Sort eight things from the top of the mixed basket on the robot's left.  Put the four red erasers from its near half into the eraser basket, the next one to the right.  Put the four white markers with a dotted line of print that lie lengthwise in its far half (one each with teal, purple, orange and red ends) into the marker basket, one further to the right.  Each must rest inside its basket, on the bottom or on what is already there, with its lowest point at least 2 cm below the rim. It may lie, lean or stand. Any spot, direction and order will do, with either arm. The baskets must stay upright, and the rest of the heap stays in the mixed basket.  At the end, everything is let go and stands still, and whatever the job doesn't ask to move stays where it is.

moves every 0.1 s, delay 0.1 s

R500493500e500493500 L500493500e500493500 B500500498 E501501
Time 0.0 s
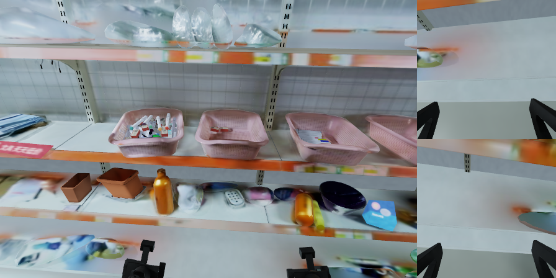C527 R586689362511561578599486497089e572657211 L446689369496563578599514493089e447657218 E500527

R505487498e501486499 L500486501e501486501
R505481498e501480499 L500480501e501480501
R504480499e501478499 L500478500e501478500
R504480499e501478499 L500478500e502478500
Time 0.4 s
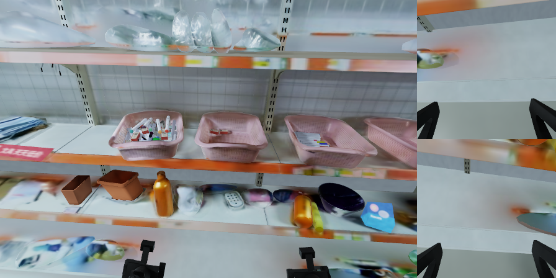C527 R584686365510561579599486498090e573655213 L444687369495563577599514495089e448655218 E500527

R504479498e501478499 L501478500e501478500
R504479499e501478499 L501478501e501478501
R504479499e501477499 L500477501e501478501
R505479499e501477499 L500477500e501478500
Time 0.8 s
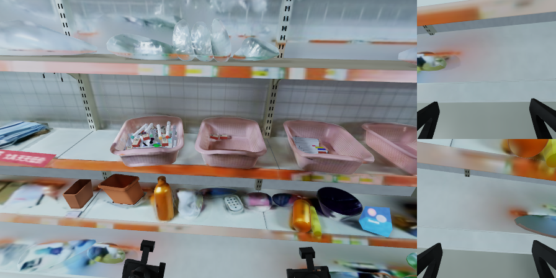C527 R586690360510561579599486498090e575658208 L446690364495563577599514495089e450658214 E500527

R504479499e501477499 L501478500e502478500
R504479499e501478499 L500478500e501478500
R504479498e501478499 L500478501e501478501
R504478499e501478499 L500478501e501478501
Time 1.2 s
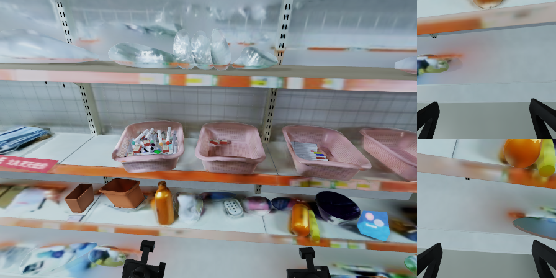C527 R586690364510561579599486498090e575658212 L446690368495563577599514495089e450658218 E500527

R504479499e501477499 L500478501e501478500
R505479498e501477499 L500478500e501477500
R504479499e501477499 L501477500e502478500
R504479499e501478499 L501477500e501478500
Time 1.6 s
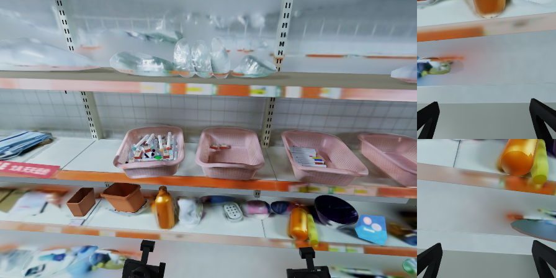C527 R589690363509561579599486499090e579659211 L449691366495563577599514496089e454659215 E500527

R504479499e501478499 L501478500e501478500
R504482499e501481499 L500481501e501481501
R504489499e501487499 L500487501e501488501
R504496499e501493499 L500495500e501493500
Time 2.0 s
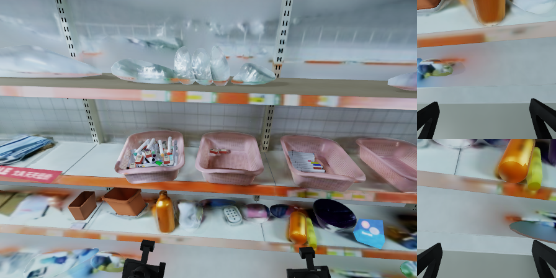C527 R590690361511561579599486497090e577659210 L450691367496563577599514494089e452659216 E500527

R505498498e501495499 L500497500e501496500
R504499499e501498499 Le501498501
R504500499e501499499 Le501499501
R504500499
R504501498
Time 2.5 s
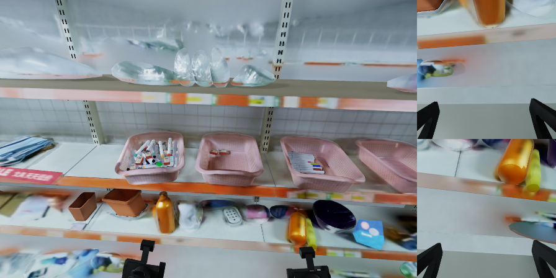C527 R587691359510561579599486498090e576660208 L447692364495563577599514495089e451660213 E500527

R504500499
R503500499
R503500499
R503500499
R503500499
R502500499
R502500499
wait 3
L499486501499501500500
L498473501497503499500
L496453504496505499491
L492438507496506500491
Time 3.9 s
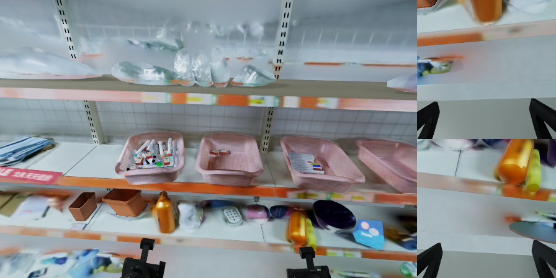C527 R587691359510561579599486498090e576660208 L447688363498567574599512492087e448659214 E500527

L486435503497507500488
L492453506497504500493
L491447502492506500500e334422540
L486430498488508500493e319394553
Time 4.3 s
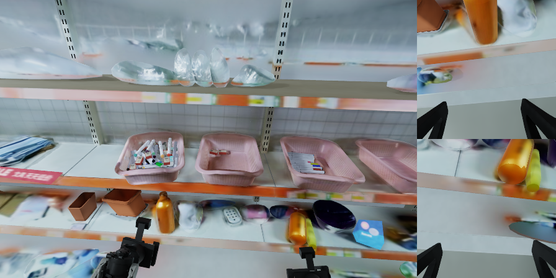C527 R587691359510561579599486498090e576660208 L447670366504567574599509486072e432656221 E500527

L480407498485509500493e311365566
L473385497483510500489e307338573
L465373492480511501493e307311574
L449365483477509501490e311290564
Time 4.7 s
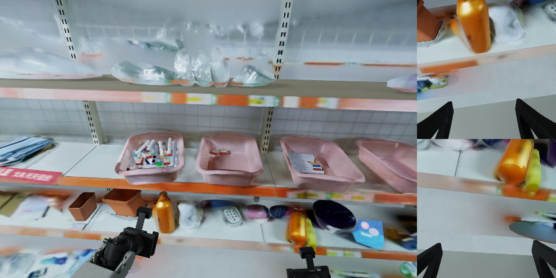C527 R587691359510561579599486498090e576660208 L449659370510567574598507481060e413647229 E500527

L433356476475507501494e317272552
L408353465475502502493e324263530
R499498500 L383352455475496501500e332257506
R499497500 L356360443476488501500e340252478
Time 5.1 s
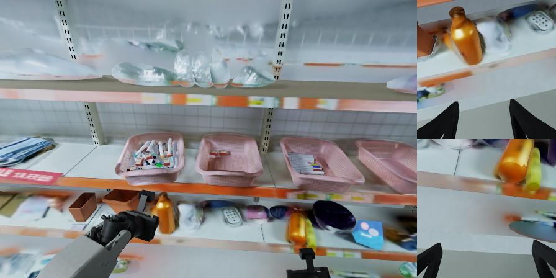C527 R587692359510561578599486498090e576660208 L452645373518567572596505472049e396634239 E500527

R499498500 L330368432477481501500e350246451
R499498500 L333380432477480501500e366263445
R499498501 L338390433478479501500e381280442
R499498501 L318396425480473500500e391274420
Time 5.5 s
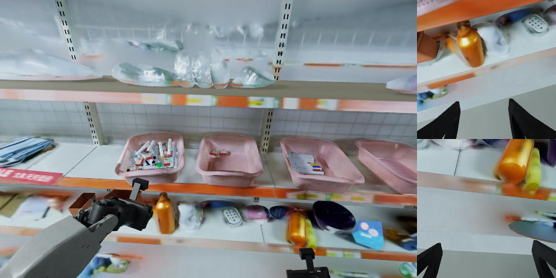C527 R587692359510561578599486498090e576660208 L448635372520569570595505469048e380616244 E500527

R499498500 L326404428481472500500e405292419
L309411421484467499500e416287402
L320420424485468499500e428306404
R500498501 L308426419488463499500e440302392
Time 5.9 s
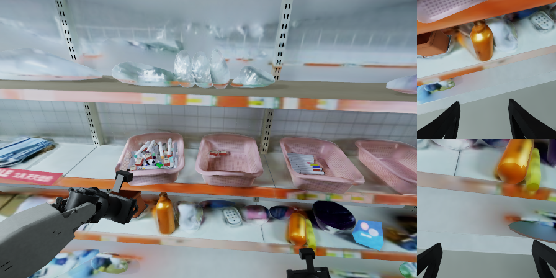C527 R587692359510561578599486498090e576660208 L436627369517572568596504472048e368598242 E500527

R500498501 L323433424489465499500e451320399
L315438420492462499500e462317393
L308443416494459499500e473317391
L302449412496457499500e484318391
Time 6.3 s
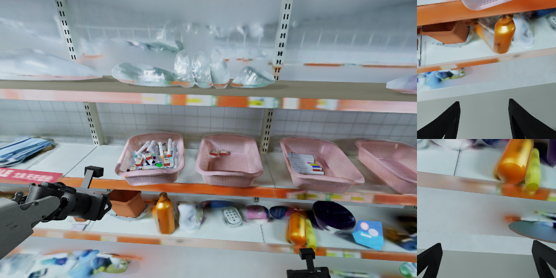C527 R588692359510561578599486498090e576660208 L418621364510573567598502483048e359580233 E500527

Re499502500 L296448410498455500500e494322394
R499505500e498495500 L314444418499458500500e499335404
R499503499e498491499 L305438416501455500500e507340405
R499498500 L317438424502458502500e509360413
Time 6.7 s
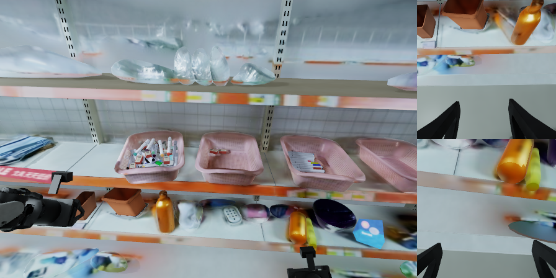C527 R590690361511561578599486497090e578660210 L403620359504576565600500493048e355561227 E500527

R499497500 L316442424504457502500e514377415
Re499495500 L316446423505457502500e516393418
R500505500e498489499 L325447427505459502500e517406424
R500503499e498485499 L338445432506462502500e516419431
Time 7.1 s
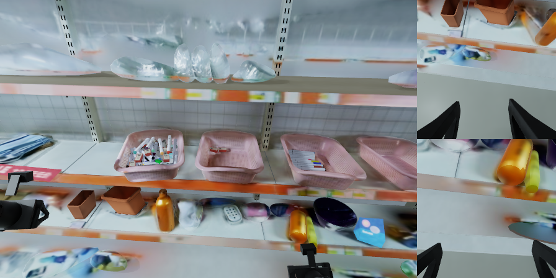C527 R590687363510561579599486499090e580659211 L383616350493577564599500511048e358540216 E500527

R499497499 L364445446507469504500e515439442
R499496500 L403457461507477503500e511463458
R499498500 L447474476504487501500e507480475
L484486494502497501500
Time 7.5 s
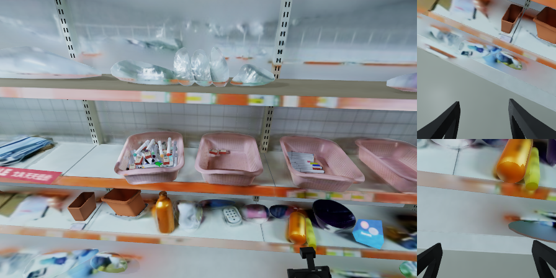C527 R590691361511561578599486497090e578660210 L344606338472572563592501539048e358527203 E500527

R499498501 L507498503
L507503501
L503501500
L502500500
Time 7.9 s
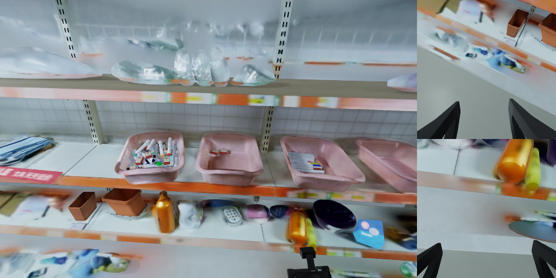C527 R590691361511561578599486497090e578660210 L343604337472572564592501540048e359525202 E500527

L502499501
L503500501
L502500500
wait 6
B503496497
B505492494
B508487492
B510484491
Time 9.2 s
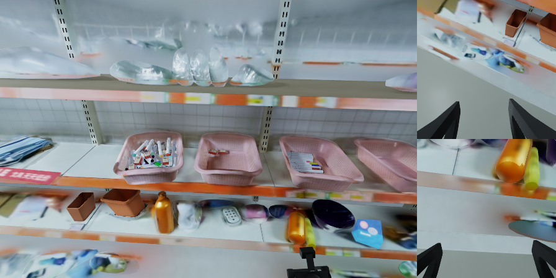C527 R591691361511561578599486497090e578660210 L344604338472572564592501539048e359525202 E500527

B511483491
B511483491
B511483491
B511483491
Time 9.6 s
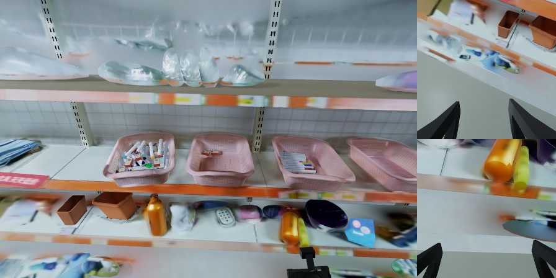C527 R589692362510561578599486499090e578661211 L343605336471572564591501541048e360527200 E500527

B511483491
B511483491
B511483491
B511483491
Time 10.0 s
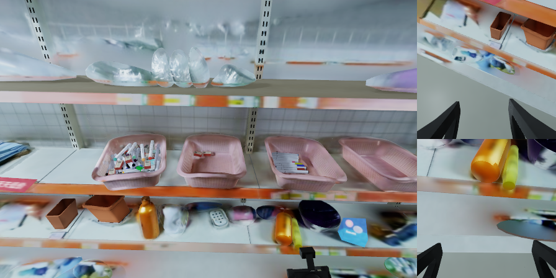C527 R588690364510561578599486498090e577659213 L342603339472572564592501540048e358524203 E500527

B511483491
B512484491
B512484491
B512484491
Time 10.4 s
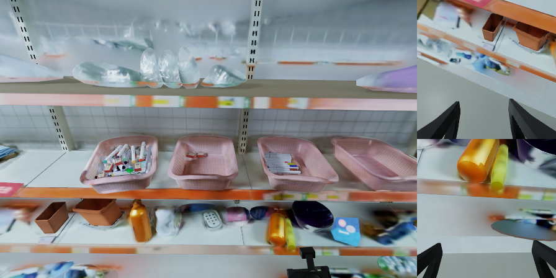C527 R588691363510561578599486499090e578660211 L342604336471572564591501541048e359526200 E500527

B511483490
B511483491
B511483491
B511483491
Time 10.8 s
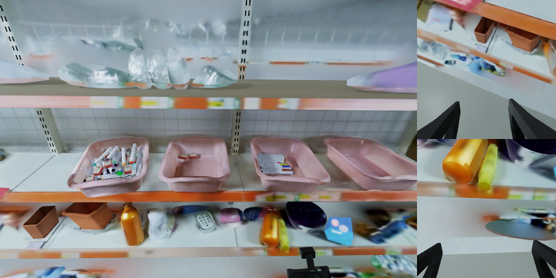C526 R591689360510561578599486499090e581658209 L345602334471572564591501541048e362524198 E500527

B511483491
B511483490
B511483490
B511483491
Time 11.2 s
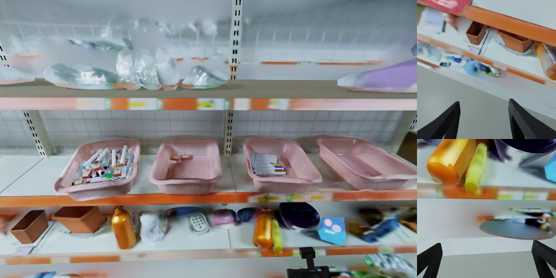C527 R588691364510561578599486499090e578660213 L343605338471572564591501541048e359526202 E500527

B511483491
B512483491
B512483491
B512483491
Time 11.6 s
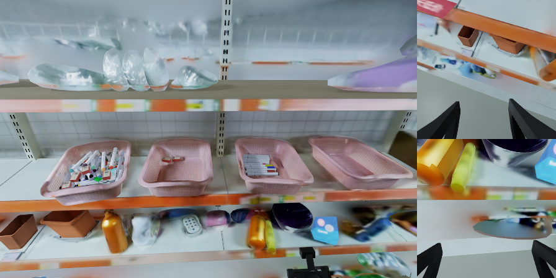C528 R587690365511561578599486498090e575659214 L341603341472572564592501540048e356525205 E500527

B511483491
B511484491
B511484491
B511484491
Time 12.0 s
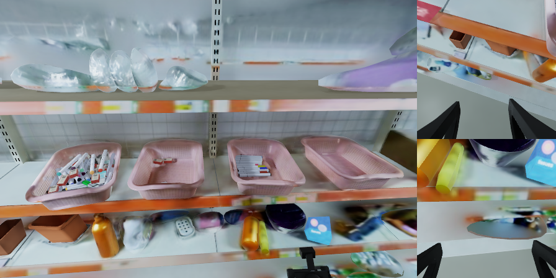C528 R590693361511561578599486497090e577662210 L343607338472572564592501539048e358528202 E500527

B511483491
B511483490
B512483490
B512483491
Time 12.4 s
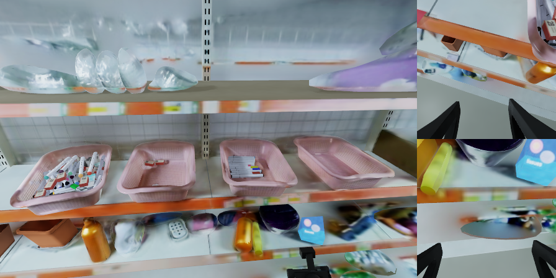C527 R593689364509561578599486499090e583658213 L347602337471572563591501541048e364524201 E500527

B512483491
B511483491
B511483491
B511484491
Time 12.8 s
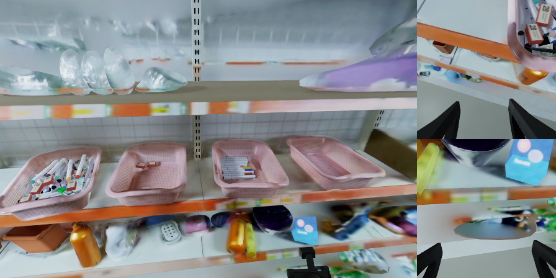C527 R591689366510561578599486498090e579658214 L345602341472572564592501540048e360524205 E500527

B511484491
B511484491
B511483491
B512483491
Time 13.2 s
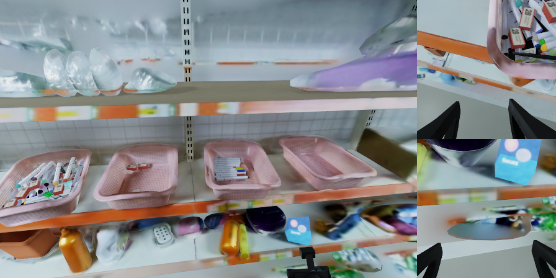C527 R588693366510561578599486498090e576662215 L342606341472572564592501540048e357528205 E500527

B512483491
B512483491
B511483491
B511484490
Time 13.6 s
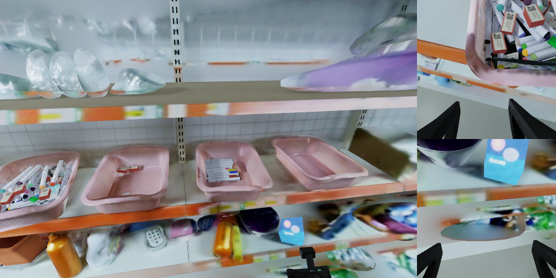C527 R589688363510561578599486498090e578657212 L343602338472572564592501540048e359523202 E500527

B511484491
B511484491
B512483491
B512483491
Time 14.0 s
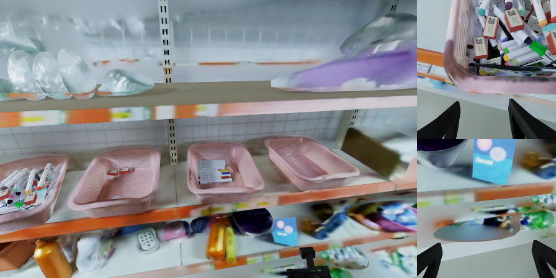C528 R591693363510561578599486499090e580662212 L345606337471572564591501541048e361528201 E500527

B512483491
B511483491
B511484491
B511484491
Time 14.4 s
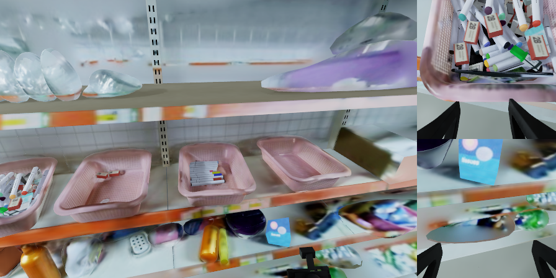C527 R588690364511561578599486497090e575659213 L342603342472572564592501539048e356524206 E500527

B509488493
B506492496
B504496498
hold
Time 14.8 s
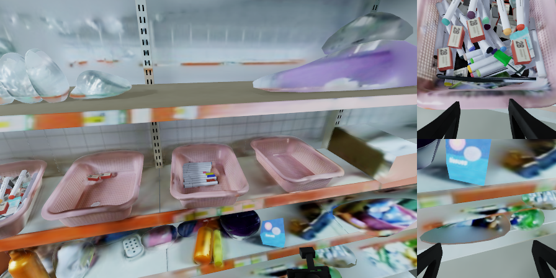C527 R585689363510561578599486498090e574657212 L339602339472572564592501540048e355523202 E501527

hold
E666544
E666544
E628516
